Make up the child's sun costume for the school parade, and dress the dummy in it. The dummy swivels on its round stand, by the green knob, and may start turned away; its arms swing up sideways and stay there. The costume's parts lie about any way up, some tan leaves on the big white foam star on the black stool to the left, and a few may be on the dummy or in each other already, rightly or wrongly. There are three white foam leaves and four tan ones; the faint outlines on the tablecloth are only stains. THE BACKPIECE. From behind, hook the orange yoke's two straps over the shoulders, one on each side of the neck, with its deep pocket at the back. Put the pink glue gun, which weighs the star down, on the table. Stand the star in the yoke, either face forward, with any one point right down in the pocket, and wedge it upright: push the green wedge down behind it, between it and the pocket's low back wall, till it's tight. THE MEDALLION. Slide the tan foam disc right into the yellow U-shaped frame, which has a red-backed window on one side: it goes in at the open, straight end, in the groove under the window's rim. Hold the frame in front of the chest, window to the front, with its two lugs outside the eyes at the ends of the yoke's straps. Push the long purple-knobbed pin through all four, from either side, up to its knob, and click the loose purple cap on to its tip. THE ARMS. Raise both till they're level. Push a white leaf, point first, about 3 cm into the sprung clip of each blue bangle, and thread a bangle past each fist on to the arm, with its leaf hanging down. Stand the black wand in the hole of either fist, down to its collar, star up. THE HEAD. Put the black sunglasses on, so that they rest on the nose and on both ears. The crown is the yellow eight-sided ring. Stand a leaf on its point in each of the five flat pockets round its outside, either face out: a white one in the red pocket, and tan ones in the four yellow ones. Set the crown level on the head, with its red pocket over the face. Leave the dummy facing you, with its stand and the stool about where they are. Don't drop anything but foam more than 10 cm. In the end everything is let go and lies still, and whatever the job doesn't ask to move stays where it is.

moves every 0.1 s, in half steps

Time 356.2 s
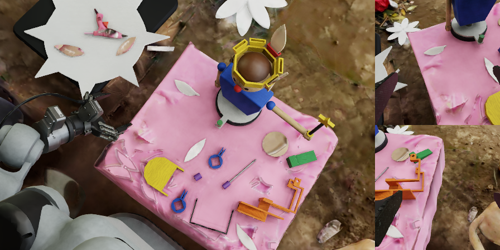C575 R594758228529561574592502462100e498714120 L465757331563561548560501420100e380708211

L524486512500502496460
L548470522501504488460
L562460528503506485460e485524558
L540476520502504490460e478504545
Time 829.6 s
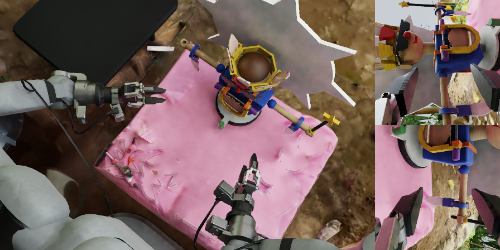C575 R551766297522547586529413540059e598663235 L492770345600507504494599490060e381689308

R505502497
R504502498
R504502498
R504500498
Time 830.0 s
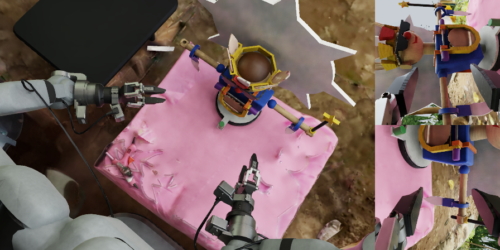C575 R551766297522546586529413540059e598663235 L492770345600507504494599490060e381689308

R504500498
R504500498
R504502498
R504502498
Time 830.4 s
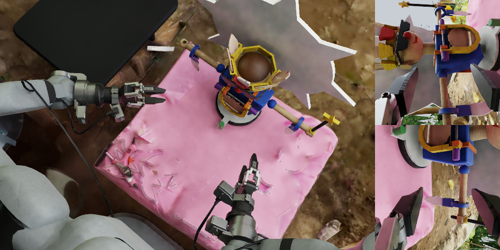C575 R551766297522546586529413540059e598663235 L492770345600507504494599490060e381689308

R504500498
R504500498
R504500498
hold
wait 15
done
